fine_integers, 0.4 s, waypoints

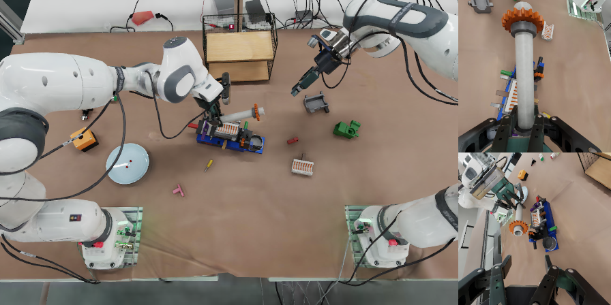R 442 -187 280, -38 65 -65, 69 -28 -67, 60. L 374 84 192, -22 -30 -93, -97 0 24, 28. Camera -57 34 1055, 33 2 -94, -1 -100 -2
44166,-18747,28003,-20063,-10924,268,6022,37392,8372,19231,19895,-19103,691,2790

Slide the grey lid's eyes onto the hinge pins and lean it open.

45287,-21507,24423,-22307,-7044,2519,6009,39305,12159,17262,19781,-23072,502,1
